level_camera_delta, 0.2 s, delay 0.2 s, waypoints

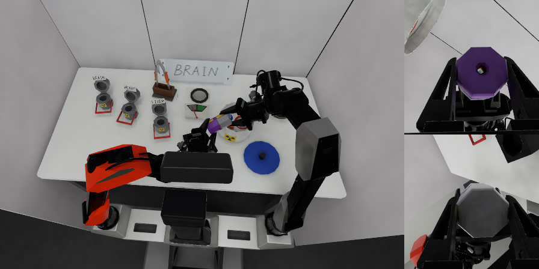R 106 675 429, -80 59 15, 52 79 -34, 48. L 50 700 408, 33 18 92, -51 -79 34, 48. Camera 899, 2 88 48, 100 -2 0

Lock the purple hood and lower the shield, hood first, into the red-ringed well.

R501500500500500500457 L500500500500499501456
